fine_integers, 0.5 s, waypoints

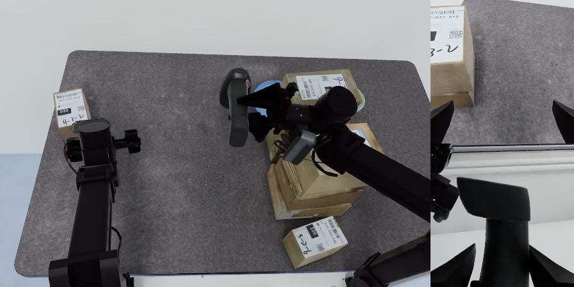R 278 55 410, 1 99 17, 4 -17 99, 47. L 383 347 162, 82 8 -57, 14 -99 5, 90. Camera -116 189 911, 53 -14 -84, -8 -99 11
27773,5530,41047,-559,-20129,-23824,4741,38291,34653,16179,-27571,-2230,-14442,8952

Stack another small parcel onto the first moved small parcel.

27770,5535,41054,-535,-20129,-23823,244,41006,43148,16799,-26606,-4083,-14098,9000
